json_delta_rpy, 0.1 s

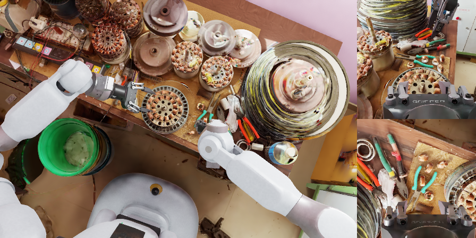R 468 -114 139, 32 9 -94, -26 97 0, 60. L 465 97 157, 13 -76 -64, -98 -18 0, 59. Camera 295 -47 1351, 12 3 -99, 33 -94 1

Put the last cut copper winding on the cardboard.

{"done": true}
